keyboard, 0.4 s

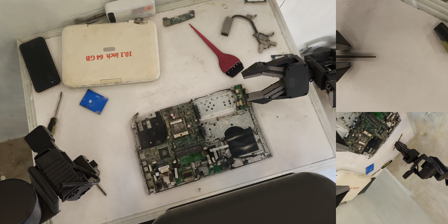R 186 604 229, -96 23 -14, -26 -69 67, 51. L -203 740 29, 0 100 0, 73 0 68, 19. Camera 755, 0 96 27, 100 0 0

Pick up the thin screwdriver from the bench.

L> d1 w1 x4
